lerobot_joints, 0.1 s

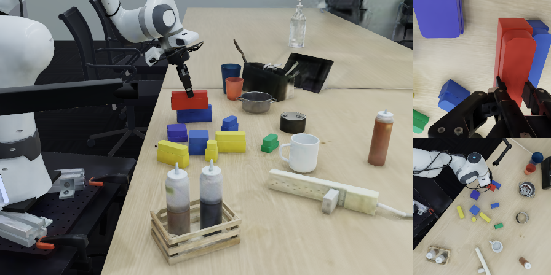R joints 84 28 -19 -117 -11 154 60, 575 -290 124, 7 -27 -96, 96 28 -1, 24. Camera -750 -542 554, 90 13 -40, 15 -99 0
{"j1.pos": 84.0, "j2.pos": 28.5, "j3.pos": -18.9, "j4.pos": -116.7, "j5.pos": -11.3, "j6.pos": 154.0, "j7.pos": 59.7, "grip.pos": 27}

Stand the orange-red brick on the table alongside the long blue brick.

{"j1.pos": 82.1, "j2.pos": 32.1, "j3.pos": -17.9, "j4.pos": -115.5, "j5.pos": -10.4, "j6.pos": 157.2, "j7.pos": 58.7, "grip.pos": 0}
